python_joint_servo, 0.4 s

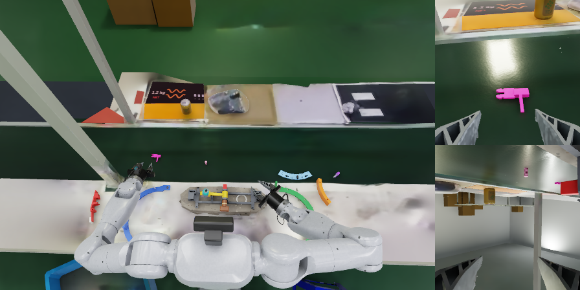R joints -40 -10 -16 -107 -121 40 -3, 375 -177 160, 70 70 -14, -71 70 1, 45. L joints 89 -31 -66 -83 -58 5 2, 517 404 79, 88 -6 -48, -8 -100 -3, 45. Camera -124 -32 1317, 53 4 -85, 3 -100 -2
right.servo_j([-0.706, -0.168, -0.271, -1.876, -2.114, 0.707, -0.052])
right.gripper.move(0.045)
left.servo_j([1.553, -0.542, -1.154, -1.444, -1.019, 0.094, 0.027])
left.gripper.move(0.045)

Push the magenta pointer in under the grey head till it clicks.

left.servo_j([1.509, -0.599, -1.119, -1.397, -0.996, 0.110, 0.033])
left.gripper.move(0.046)
